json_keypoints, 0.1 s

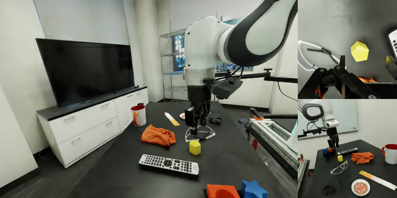R 376 43 110, 1 -1 -100, 53 85 0, 69. Camera 425 455 360, 28 -92 -28, -96 -25 -12
{"arm": {"points": [375.1, 43.6, 230.2, 352.0, 4.9, 110.3, 399.3, 80.9, 110.1]}}

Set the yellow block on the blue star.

{"arm": {"points": [388.0, 31.0, 208.6, 360.5, -3.5, 88.4, 415.4, 66.9, 88.8]}}
